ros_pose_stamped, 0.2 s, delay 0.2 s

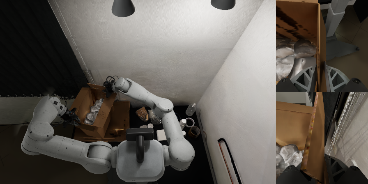R 542 285 396, 27 73 -62, 96 -27 11, 6. L 268 424 382, -19 -44 -88, -96 26 7, 12. Camera -140 -7 1421, 54 1 -84, -2 -100 -3
right_pose: {position: {x: 0.5417, y: 0.2852, z: 0.3962}, orientation: {x: -0.702, y: -0.563, z: -0.373, w: 0.223}}
right_gripper: {position: 0.0059}
left_pose: {position: {x: 0.2680, y: 0.4240, z: 0.3824}, orientation: {x: 0.595, y: -0.765, z: 0.119, w: 0.214}}
left_gripper: {position: 0.0118}

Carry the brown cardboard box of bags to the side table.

right_pose: {position: {x: 0.5426, y: 0.2777, z: 0.4009}, orientation: {x: -0.702, y: -0.562, z: -0.375, w: 0.226}}
right_gripper: {position: 0.0000}
left_pose: {position: {x: 0.2685, y: 0.4149, z: 0.3858}, orientation: {x: 0.594, y: -0.766, z: 0.119, w: 0.215}}
left_gripper: {position: 0.0056}
